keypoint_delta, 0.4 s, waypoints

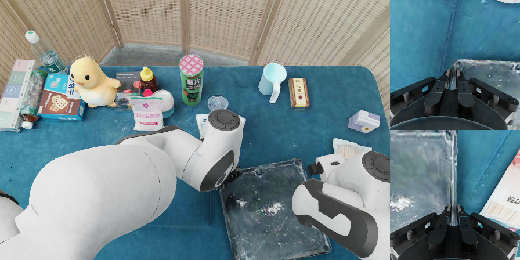R 368 825 83, 2 99 -11, 98 0 18, 10. L 79 827 139, 5 97 -26, 98 0 19, 10. Camera 872, 0 93 36, 100 0 0

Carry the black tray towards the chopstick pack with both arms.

R502512502510500503490500499 L503510503491501500511501504
